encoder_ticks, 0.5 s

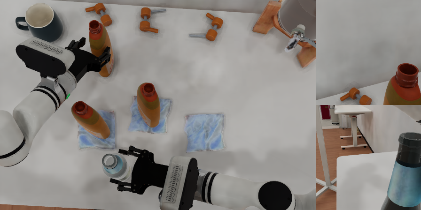R joints 32 83 -169 -113 145 -14 -104, 212 54 149, 23 84 -50, 96 -26 0, 59. L joints -28 -88 137 97 2 -35 -65, 494 127 157, 79 -32 -53, -38 -92 -1, 58. Camera 150 -2 853, 28 -3 -96, -1 -100 3
2407,2997,128,768,3696,1893,860,59,1729,1051,3609,3148,2074,1650,1311,58

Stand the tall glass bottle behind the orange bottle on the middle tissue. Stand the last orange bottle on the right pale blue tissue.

2409,3026,136,787,3763,1891,790,2,1712,1032,3609,3109,2073,1666,1311,2
